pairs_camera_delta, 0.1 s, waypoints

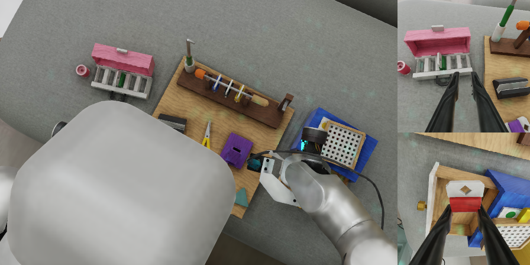R 183 73 921, 9 3 100, 23 -97 1, 26. L -149 -43 928, 37 -74 56, 93 34 -15, 15. Camera 1007, 0 -16 -99

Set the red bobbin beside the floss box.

R: position x=-52 y=-21 z=-13 rotation rx=+13.6 ry=-15.4 rz=+5.2 grip=-26 | L: position x=+63 y=+39 z=-35 rotation rx=+8.4 ry=+10.5 rz=+11.3 grip=+1
